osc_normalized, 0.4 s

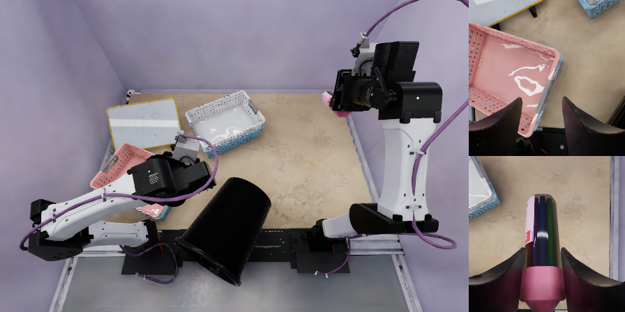R 329 -297 388, 77 1 -63, 1 -100 0, 41. L 165 183 245, 74 17 -65, -6 -94 -33, 48. Camera -110 10 857, 48 -1 -87, 0 -100 0

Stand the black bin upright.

[-0.002, 0.003, -0.002, 0.001, 0.004, 0.012, 1.00, -0.186, -0.146, 0.087, 0.103, -0.078, -0.450, -0.01]
